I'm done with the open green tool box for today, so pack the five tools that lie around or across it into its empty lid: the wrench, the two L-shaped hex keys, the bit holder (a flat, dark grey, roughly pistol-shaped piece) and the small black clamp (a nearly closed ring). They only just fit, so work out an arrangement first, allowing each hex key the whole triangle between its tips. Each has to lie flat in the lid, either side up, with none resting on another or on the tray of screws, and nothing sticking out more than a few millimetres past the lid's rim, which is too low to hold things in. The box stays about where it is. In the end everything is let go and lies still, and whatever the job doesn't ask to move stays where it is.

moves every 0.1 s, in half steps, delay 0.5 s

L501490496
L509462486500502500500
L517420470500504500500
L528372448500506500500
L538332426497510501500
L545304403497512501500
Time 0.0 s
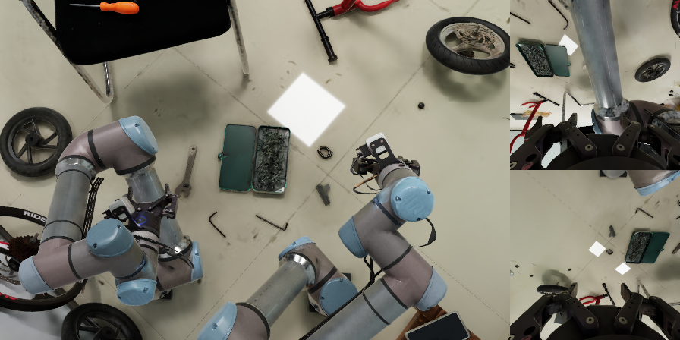C578 R573759311506588548400503507088 L423759295487557581401489492088

L552292385497512501500
L555294371497514501500
L553308364497512501500
L549332367499512502500
L541364381499510502500
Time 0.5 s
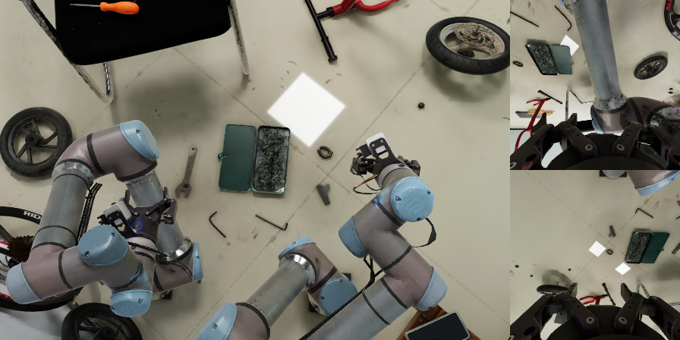C578 R573759311506588548400503507088 L426746290489558581401489494088

L532402407500508500500
L519438437
L512464464
L506482481
L503492491
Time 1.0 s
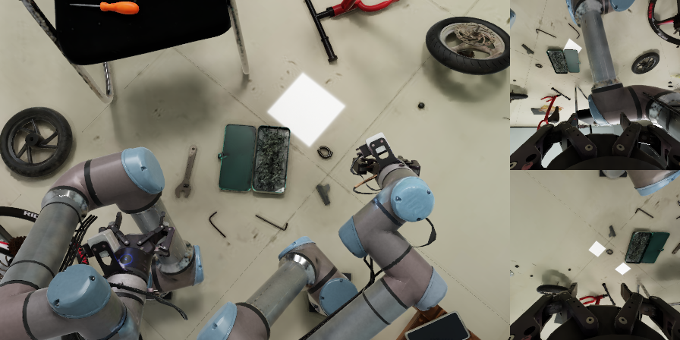C578 R573759311506588548400503507088 L433716272494559581401489500088

L501496496
hold
hold
hold
R503514505497498501500
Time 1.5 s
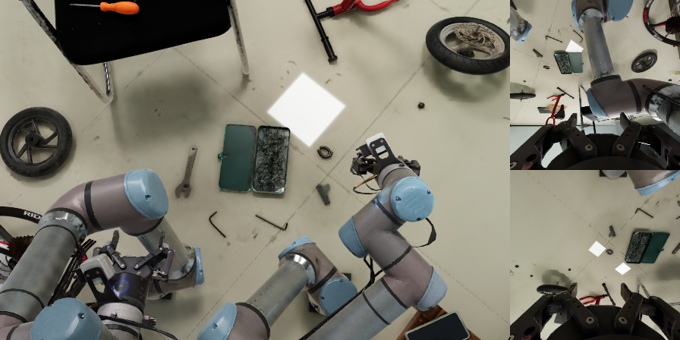C578 R573759311506588548400503507088 L436707262496559581401489503088

R506556519491494501500
R507620541482486502500
R502696558472476501500
R484772564461466502500
R481732550468472502500
R455774540462466500500
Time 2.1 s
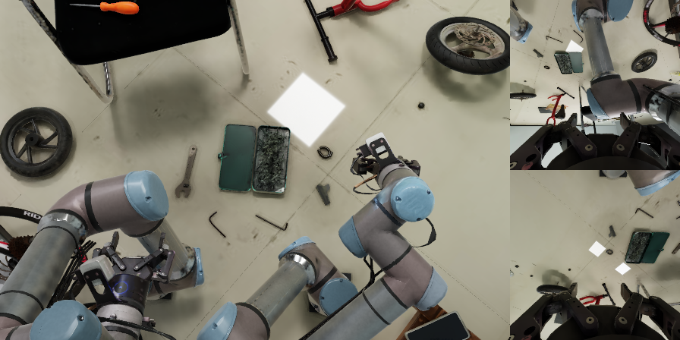C578 R573759311506588548400503506088 L436706262496559581401489503088

R459704522471474499500
R433748505465468497500
R410778478460462493500
R422730476466468495500
R405744449465464492500
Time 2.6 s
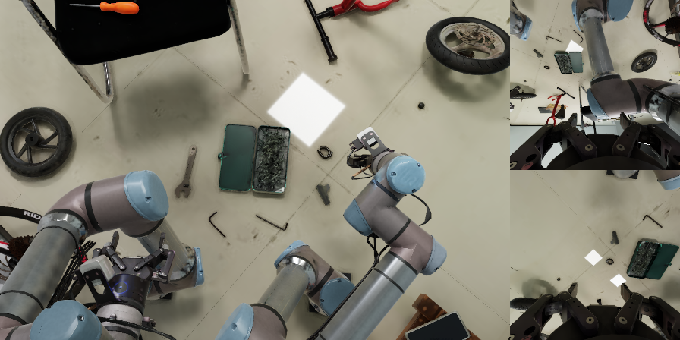C578 R573787319500594535400502495088 L436706262496559581401489503088

R402730427465464492500
R423678436473472493500
R427658429475472492500
R445618439481478494500
R462580456487484495500
